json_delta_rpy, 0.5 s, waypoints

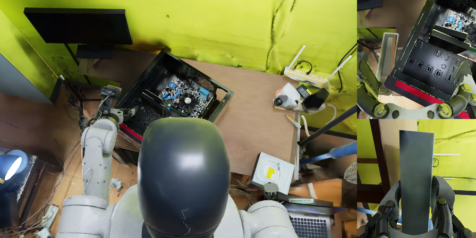R 181 -383 62, 98 16 -9, 9 -2 100, 46. L 457 251 268, 80 -11 -59, -15 -99 -2, 121. Camera 6 -10 1352, 34 2 -94, 4 -100 -1

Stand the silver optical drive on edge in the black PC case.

{"right": {"position": {"x": 77.5, "y": -14.4, "z": 181.2}, "rotation": {"roll": 18.3, "pitch": 21.3, "yaw": 1.6}, "grip": 0.27}}
